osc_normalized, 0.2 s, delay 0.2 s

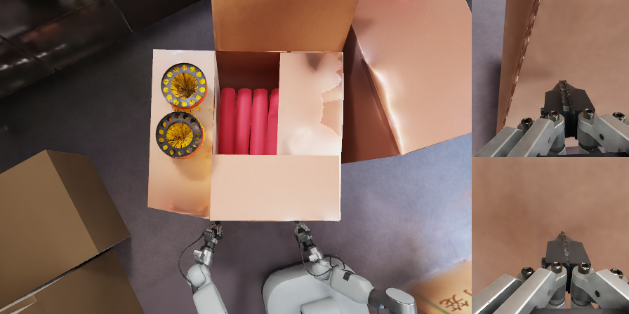R 460 13 388, 94 13 -31, 23 -92 33, 0. L 555 384 467, 70 -50 -50, -35 -86 37, 0. Camera 723 268 1794, 8 -2 -100, -24 -97 0

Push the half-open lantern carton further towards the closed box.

[0.043, 0.015, 0.039, 0.004, -0.003, 0.002, 1.00, 0.044, -0.002, 0.054, -0.005, -0.012, 0.002, 1.00]
